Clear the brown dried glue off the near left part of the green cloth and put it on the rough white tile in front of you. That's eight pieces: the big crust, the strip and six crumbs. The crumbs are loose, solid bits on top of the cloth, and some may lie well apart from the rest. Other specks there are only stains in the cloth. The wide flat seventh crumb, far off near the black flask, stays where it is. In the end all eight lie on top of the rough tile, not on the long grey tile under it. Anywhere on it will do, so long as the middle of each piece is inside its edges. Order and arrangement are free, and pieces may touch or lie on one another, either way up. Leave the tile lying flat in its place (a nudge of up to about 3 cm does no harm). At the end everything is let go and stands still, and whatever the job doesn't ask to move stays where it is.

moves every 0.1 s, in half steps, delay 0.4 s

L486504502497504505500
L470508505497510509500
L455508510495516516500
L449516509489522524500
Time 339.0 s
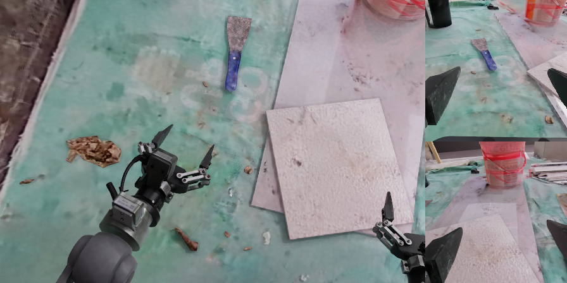C568 R587709308515527595599499485089e559684146 L489711339544529585589500454088e413685195

L445516513489524526500
L445512517491524526500
L444518515491522524500
L446516514491522524500
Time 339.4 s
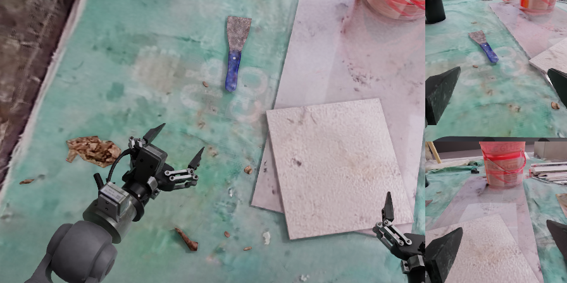C568 R587709308515527595599499485089e559684146 L483713340549537579584505445088e405682199

L445520513491524526500e430442572
L446520516491524526500e433436575
L445524513489524526500
L445524513489522524500
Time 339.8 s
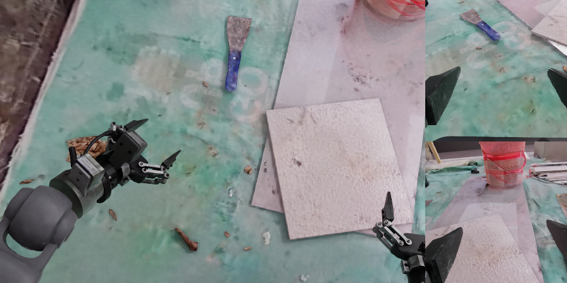C568 R587709308515527595599499485089e559684146 L474717341555552566570513430088e390674212

L446522514489522524500
L448524514489524524500
L450526513489524524500e470426580
L447530512489524524500e476422580
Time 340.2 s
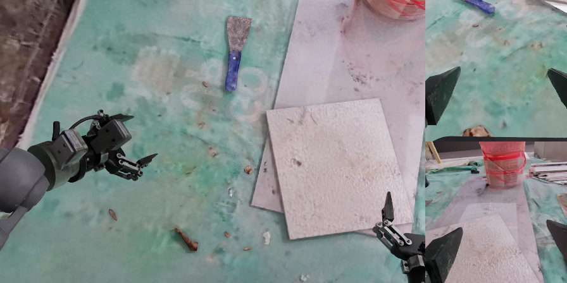C568 R587709308515527595599499485089e559684146 L462722343555568549551519416088e376660229

L449530509489524524500
L449530509489522526500
L450530509489524526500
L451530511489524524500
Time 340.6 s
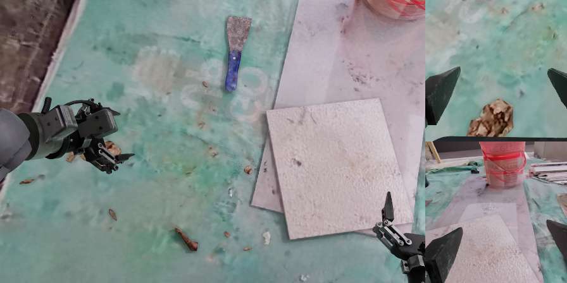C568 R587709308515527595599499485089e559684146 L454727345550579535534519408088e371648242

L452530513489522524500
L462526514490522522500
L481514512495514510500
L485512511496510507500
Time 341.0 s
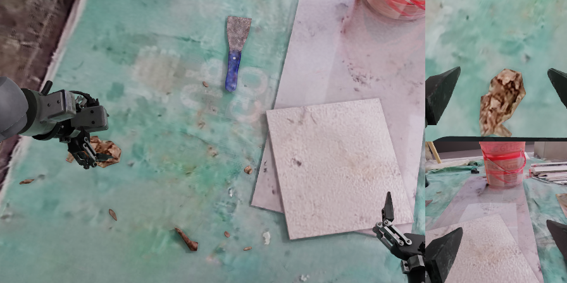C568 R587709308515527595599499485089e559684146 L444733345539590519512516402088e370638257

L478520505493512512500
L485518505495512512500
L487514506497510509500
L493508504497504505500
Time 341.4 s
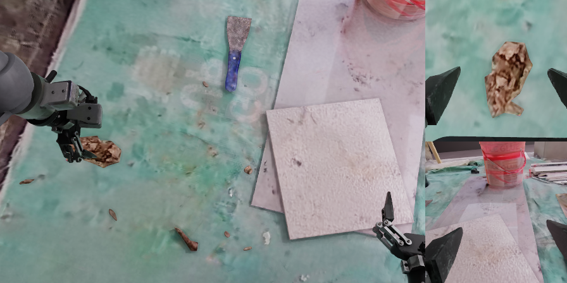C568 R587709308515527595599499485089e559684146 L435738347527596508496510401088e374646264

L497508503497502503500
L494512500497504503500e504496513
L496514501497506503500e502494514
L490514501498504507500
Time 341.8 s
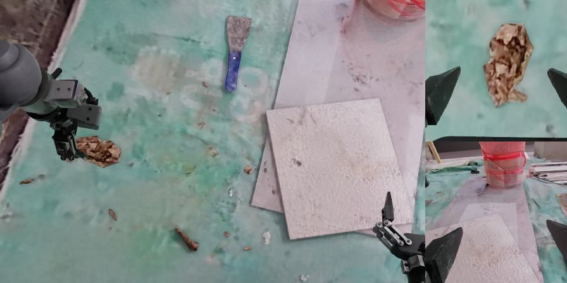C568 R587709308515527595599499485089e559684146 L433741348522598504489506401088e376650267

L492512502500504506500
L498510499
hold
hold
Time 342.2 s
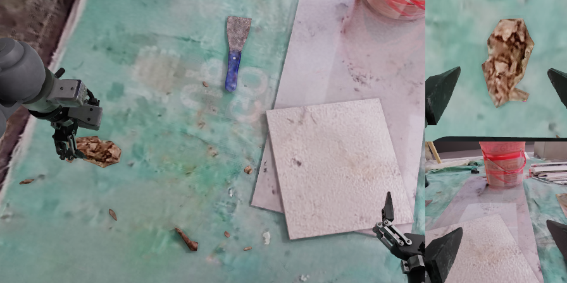C568 R587709308515527595599499485089e559684146 L431743348519598501486504401088e377650269

hold
hold
L502506499
L501512498
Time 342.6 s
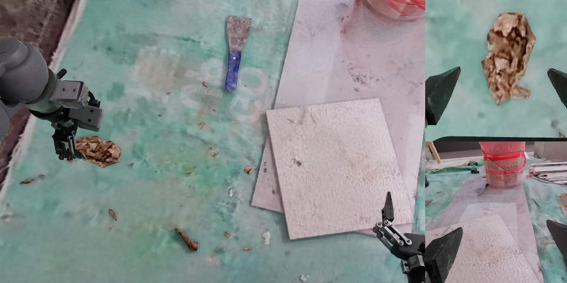C568 R587709308515527595599499485089e559684146 L431745348517599501484504401088e378650270

L501512498
L499514496
L499516496
L498516494e500492506
L498516494e498490507
L495512497
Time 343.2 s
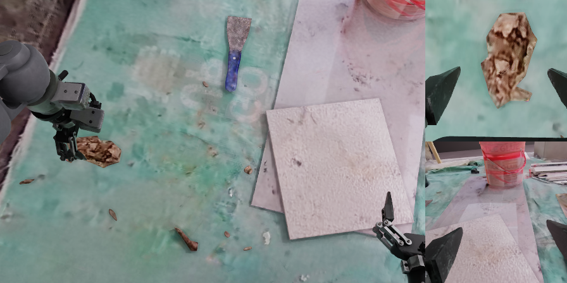C568 R587709308515527595599499485089e559684146 L431746348517599501484504401088e378651270

L498510499
L499512498
L501516496
L498514494
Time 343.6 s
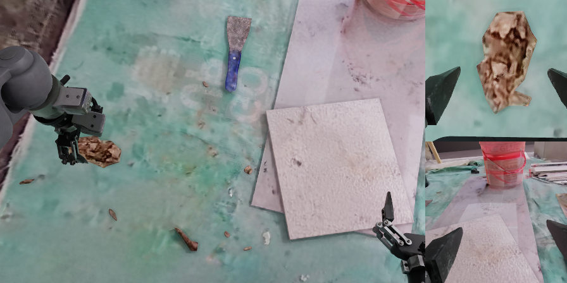C568 R587709308515527595599499485089e559684146 L431750347517599501484504401088e378650270

L498514494
L499516496498500499500
L500516494
L499512496
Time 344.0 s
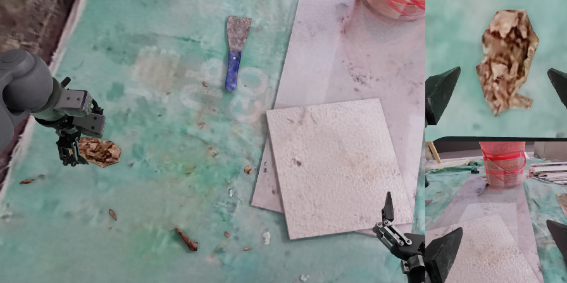C568 R587709308515527595599499485089e559684146 L431751347517599501484504401088e378651270

L499510498e499494504
L499512498e499494504
L496512501
L496510501
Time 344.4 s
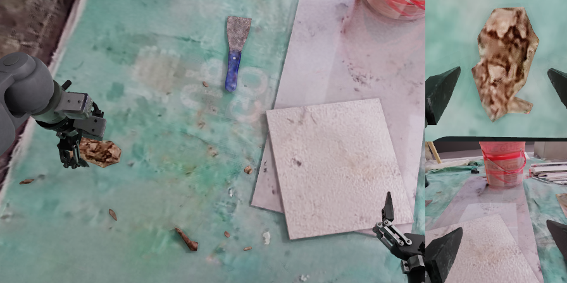C568 R587709308515527595599499485089e559684146 L431754347518598500484503401088e379652271

L500510500
L500508500
L499510498
L500510500
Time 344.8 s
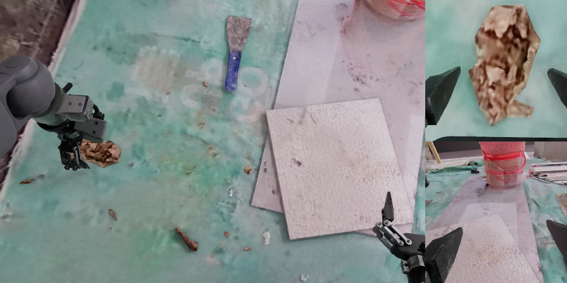C568 R587709308515527595599499485089e559684146 L431756346518598500484503401088e379652271

L499510498
L499510498
L500500500
hold
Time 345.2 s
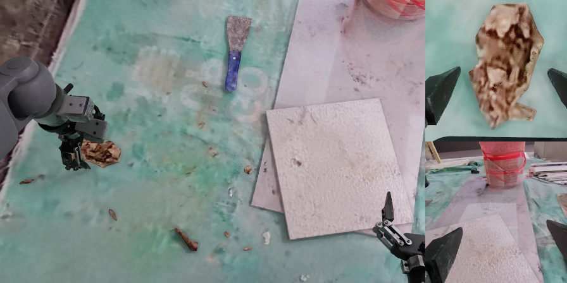C568 R587709308515527595599499485089e559684146 L431757347518598500484503401088e379653271

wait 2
L500500500500500500490
L500500500500500500490
L500500500500500500482
L501500502502500499486
L501502502502500499475
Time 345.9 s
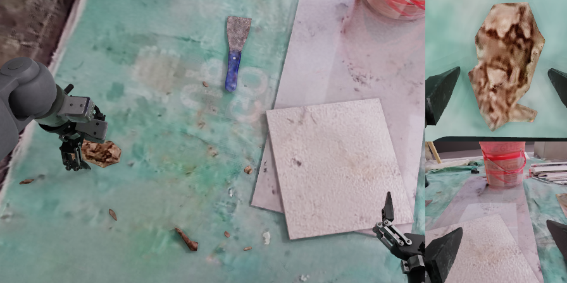C568 R587709308515527595599499485089e559684146 L431758347518598500484503401088e379653271

L501500502502500499481
L500500500502500499483
L500502500500500500483
L499502498500500500483
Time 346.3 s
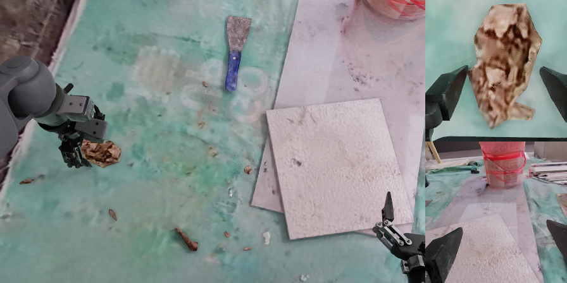C568 R587709308515527595599499485089e559684146 L431757346518598499484502401074e379653272

hold
hold
hold
L504482499
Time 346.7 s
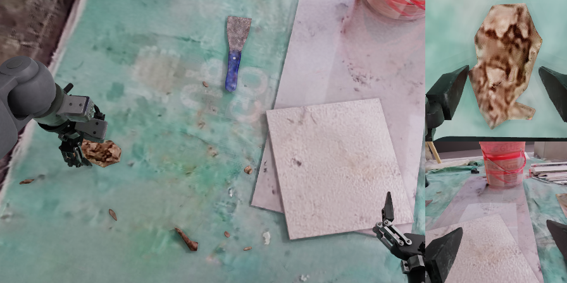C568 R587709308515527595599499485089e559684146 L431757347518598500483503401073e379652271

L510462497500502500490
L527448498500506500490
L544442501502506499490
L556450498502508499490
L559456495502508499490
L567464492501508498490
L570470489501508498490
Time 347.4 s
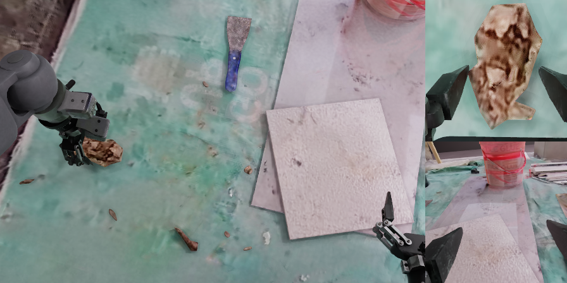C568 R587709308515527595599499485089e559684146 L434750345517599499482502402073e378651272

L570476489502508499490
L570476489500508500490e518502530
L572478489499508498490e519500534
L569480492502508499490
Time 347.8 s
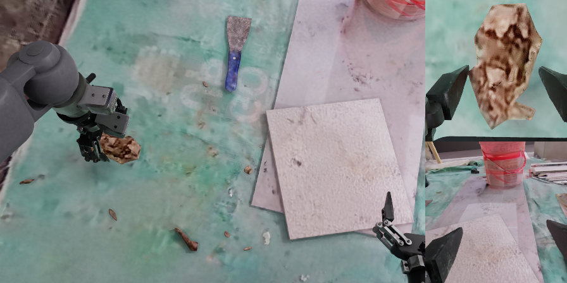C568 R587709308515527595599499485089e559684146 L446742344517598499477503403073e380651275

L569484487500508500490
L571484487500510500490
L570486491502508499490e528504537
L572488489499508498490e529498539
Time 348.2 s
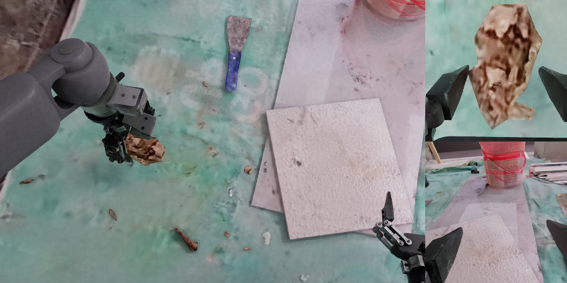C568 R587709308515527595599499485089e559684146 L459739342517598498473503404073e384653280

L570490489500508500490
L570490489500508500490
L569492487500508500490
L570492489500508500490e538494541
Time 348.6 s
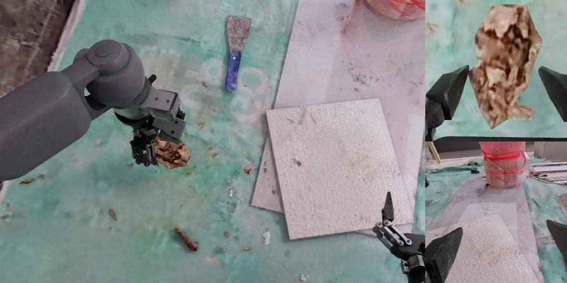C568 R587709308515527595599499485089e559684146 L473736339517598497468503405073e390657286

L568494490500508500490e538488543
L565494495502506499490
L566498490502506499490
L566500490500508500490
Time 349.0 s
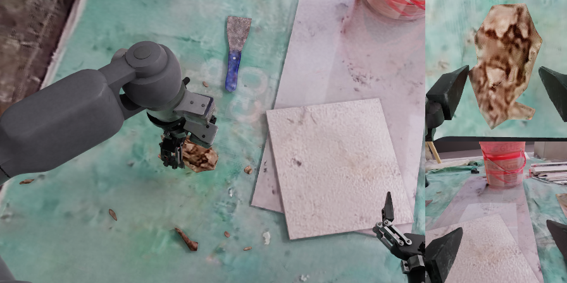C568 R587709308515527595599499485089e559684146 L488735336517598496463502407073e398659294

L567500488500508500490e550490539
L567500492500506500490e550484541
L565500493501506502490
L567502492500506500490
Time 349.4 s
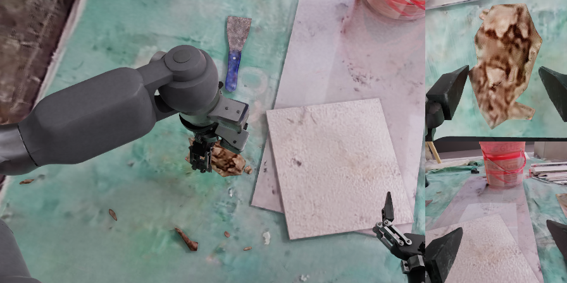C568 R587709308515527595599499485089e559684146 L502735334517598496458503409073e407659301

L566506490500506500490
L562506491501506502490e562528510
L567508488500506500490e563524508
L567508488499506498490
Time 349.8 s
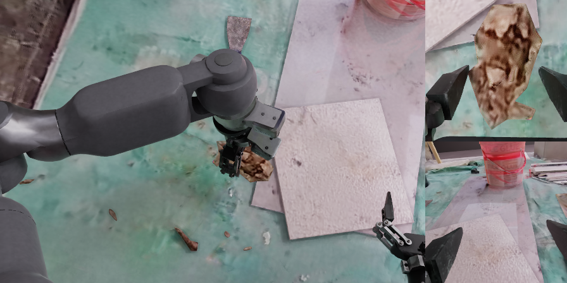C568 R587709308515527595599499485089e559684146 L516735332517598494454503411073e419659308

L565512488498506499490
L564514491498506501490
L565516493501506502490e560484519
L563516495502506499490e558480520
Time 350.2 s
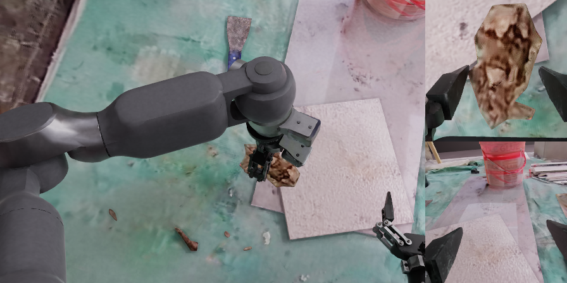C568 R587709308515527595599499485089e559684146 L530736330516599495449504414073e432664310

L558520497502506501490
L555524494501506502490
L534516496
L525518501
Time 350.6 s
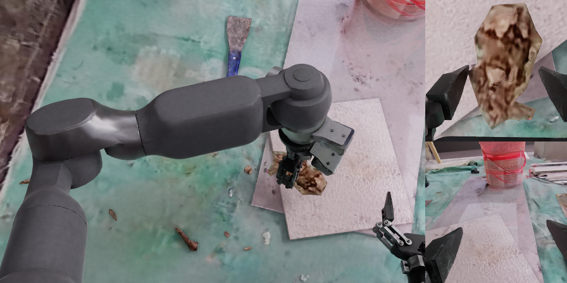C568 R587709308515527595599499485089e559684146 L546740326517598493444504417073e446665313

L526522503500502500490e527486506
L527524494e530484508
L516518505502502501490
L509508503
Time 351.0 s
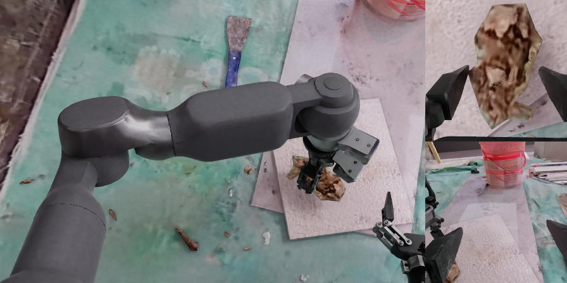C568 R587709308515527595599499485089e559684146 L554743325516598493442503418073e454665313

L506508500
L506514500500502500490
L505516496
L503516497e507492504
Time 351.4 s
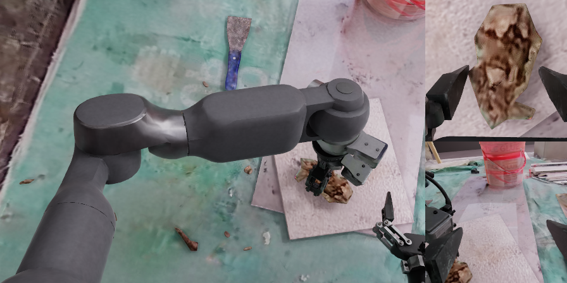C568 R587709308515527595599499485089e559684146 L558747325516598493441503419073e459663314

L504516499e507490504
L503512503
L505508503
L502502499500502500516
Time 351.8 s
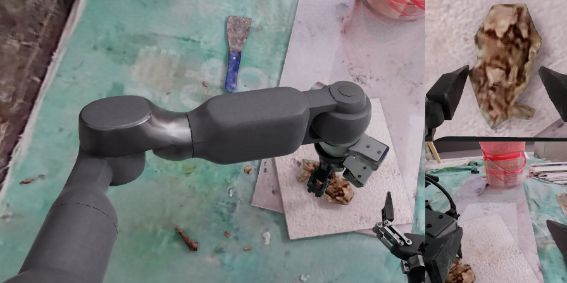C568 R587709308515527595599499485089e559684146 L560750324516598492440503420073e460664314

L499500498498502501516
L499500498498500501513
L500500500500500500505
hold
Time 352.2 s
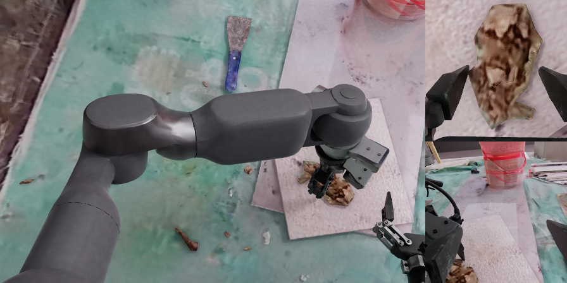C568 R587709308515527595599499485089e559684146 L560752325516598493440504420073e462663314

hold
hold
hold
hold
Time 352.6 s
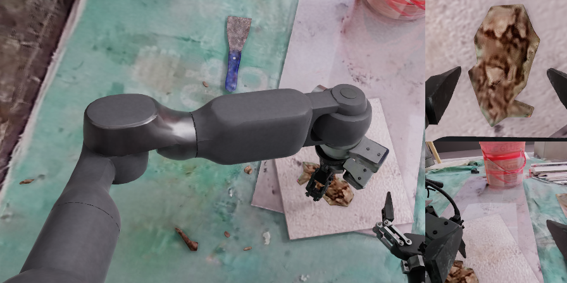C568 R587709308515527595599499485089e559684146 L560752324515598492440503420087e461663314

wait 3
L494482500
L486464496
L470456490500502500500
L457456482500504500500
L445466477498506501460
L444472473498506499460
L440480474500504500461e435474507
L439484473500504500480e437472507
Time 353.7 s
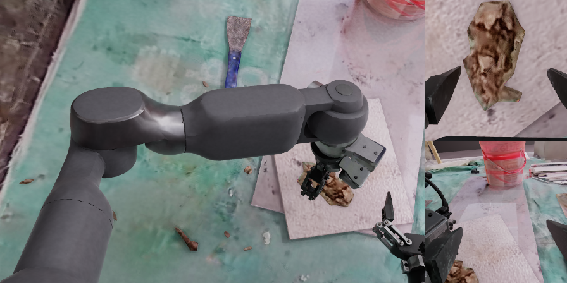C568 R587709308515527595599499485089e559684146 L554745323515599492439503421087e455660316

L436488476500506500492
L435492474
L437496471500506500500
L438500467498506501500
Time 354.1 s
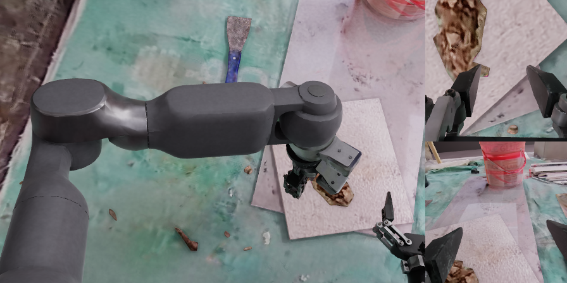C568 R587709308515527595599499485089e559684146 L543741319515598491437502423046e444656317

L436502469
L435500472500504500500e440480487
L434502470500506500500e441478485
L435502472499506502500
